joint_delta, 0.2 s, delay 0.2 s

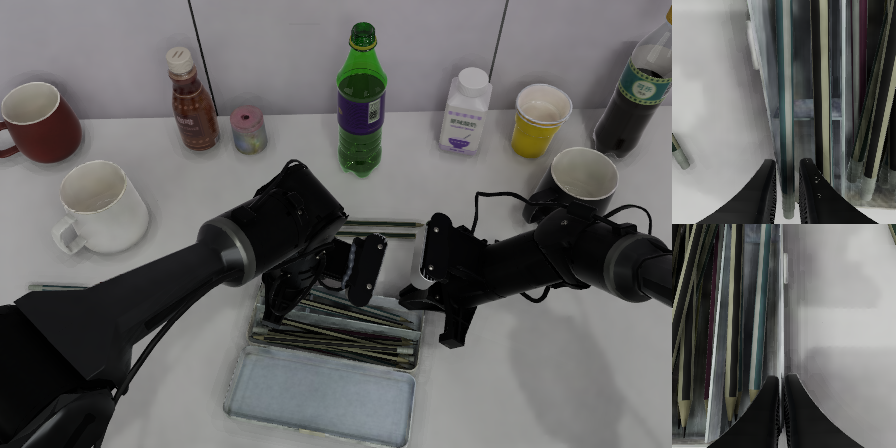R joints 14 110 -60 60 41 -111, 342 -80 33, 12 65 -75, 98 -19 0, 2. L joints -41 118 -93 17 66 57, 359 63 48, 20 13 -97, -94 30 -15, 11. Camera 5 1 713, 55 1 -84, 0 -100 -1

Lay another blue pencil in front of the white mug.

R500500500500500500499 L504510505502488495499
